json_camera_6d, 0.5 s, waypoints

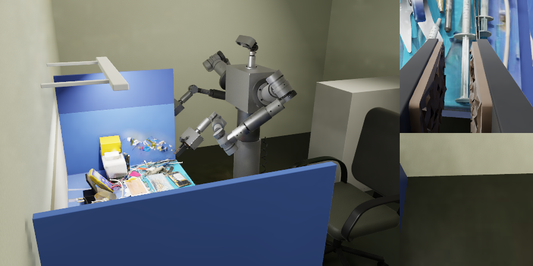R -253 -90 2341, -73 68 -4, -33 -30 89, 78. L -127 117 1984, -68 73 -6, -41 -31 86, 10. Camera 838, 0 -94 -34
{"right": {"position": [-0.253, -0.090, 2.341], "rotation": [-0.599, -0.666, -0.445, -0.328, -0.302, 0.895], "gripper": 0.078}, "left": {"position": [-0.127, 0.117, 1.984], "rotation": [-0.608, -0.606, -0.513, -0.412, -0.312, 0.856], "gripper": 0.010}}

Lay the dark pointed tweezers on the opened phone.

{"right": {"position": [-0.253, -0.090, 2.342], "rotation": [-0.600, -0.666, -0.444, -0.328, -0.302, 0.895], "gripper": 0.078}, "left": {"position": [-0.148, 0.135, 1.994], "rotation": [-0.615, -0.600, -0.512, -0.409, -0.312, 0.857], "gripper": 0.010}}
